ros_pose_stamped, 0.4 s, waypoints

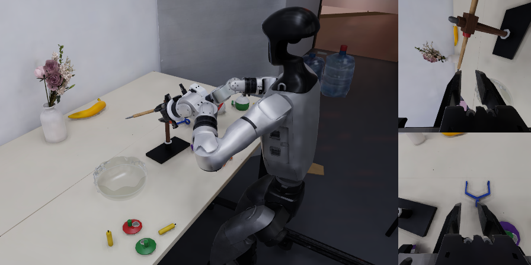R 412 -107 62, 75 15 -64, 11 -99 -11, 29. L 347 155 199, 85 -17 -50, -51 -4 -86, 25. Camera -264 889 718, 46 -72 -52, -84 -54 0
right_pose: {position: {x: 0.4117, y: -0.1068, z: 0.0615}, orientation: {x: -0.906, y: -0.028, z: -0.415, w: 0.072}}
right_gripper: {position: 0.0290}
left_pose: {position: {x: 0.3469, y: 0.1554, z: 0.1994}, orientation: {x: -0.593, y: 0.630, z: -0.410, w: 0.289}}
left_gripper: {position: 0.0254}

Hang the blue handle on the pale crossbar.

right_pose: {position: {x: 0.4196, y: -0.1230, z: 0.0460}, orientation: {x: -0.937, y: -0.011, z: -0.350, w: 0.009}}
right_gripper: {position: 0.0288}
left_pose: {position: {x: 0.3469, y: 0.1554, z: 0.1994}, orientation: {x: -0.594, y: 0.629, z: -0.410, w: 0.289}}
left_gripper: {position: 0.0263}
